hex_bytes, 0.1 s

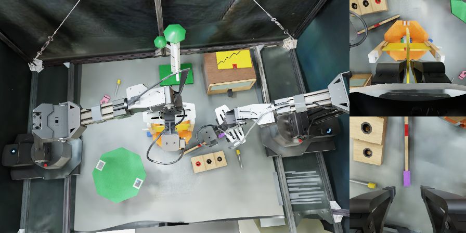R 185 936 218, -5 100 2, -43 -4 90, 41. L -26 762 215, -2 100 -1, -100 -2 -8, 4. Camera 1019, -1 96 28, 100 1 0

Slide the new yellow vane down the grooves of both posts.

8007FF83B8047FA8035268057F7838800800800FFF
